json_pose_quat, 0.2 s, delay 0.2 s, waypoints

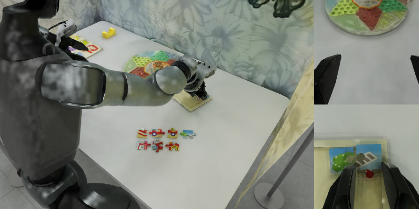R 421 -170 20, 53 -13 -84, -24 -97 0, 28. L 234 187 127, 65 -48 -58, -59 -81 1, 81. Camera -156 -451 579, 55 46 -70, 64 -77 0
{"right": {"position": [0.421, -0.170, 0.020], "rotation": [0.034, 0.952, -0.116, 0.283], "gripper": 0.028}, "left": {"position": [0.234, 0.187, 0.127], "rotation": [0.146, 0.847, -0.272, 0.432], "gripper": 0.081}}

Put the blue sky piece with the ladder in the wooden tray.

{"right": {"position": [0.422, -0.166, 0.022], "rotation": [0.033, 0.953, -0.103, 0.284], "gripper": 0.023}, "left": {"rotation": [0.148, 0.846, -0.277, 0.430], "gripper": 0.082}}
